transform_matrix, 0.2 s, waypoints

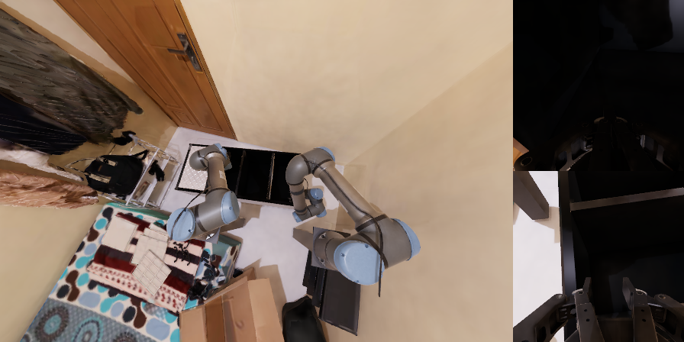R 299 -143 362, 2 50 -86, 99 -11 -4, 45. L 609 612 256, 20 46 -86, -97 -1 -23, 1. Camera 71 -20 1598, 31 15 -94, 18 -98 -10
right matrix: 0.110 0.994 0.024 0.299 0.857 -0.107 0.503 -0.143 0.503 -0.035 -0.864 0.362; gripper: 0.045
left matrix: 0.113 -0.972 0.204 0.609 -0.888 -0.006 0.461 0.612 -0.447 -0.233 -0.864 0.256; gripper: 0.001

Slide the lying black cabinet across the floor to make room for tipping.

right matrix: 0.109 0.994 0.023 0.299 0.857 -0.106 0.504 -0.143 0.503 -0.036 -0.863 0.363; gripper: 0.044
left matrix: 0.125 -0.970 0.208 0.610 -0.881 -0.013 0.472 0.628 -0.456 -0.242 -0.857 0.259; gripper: 0.000
